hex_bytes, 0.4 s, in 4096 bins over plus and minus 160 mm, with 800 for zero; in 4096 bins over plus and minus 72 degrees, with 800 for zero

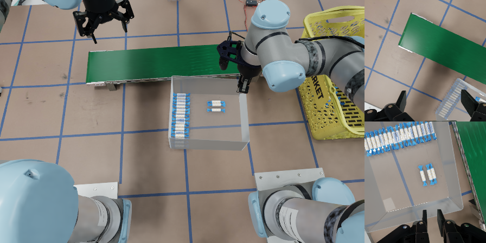R 192 714 428, 0 100 0, 26 0 96, 21. L -210 554 503, -5 100 -2, 88 5 48, 89. Camera 897, -1 92 39, 100 1 0

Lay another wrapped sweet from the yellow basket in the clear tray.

459C54617800802B44C44800800800800800800000
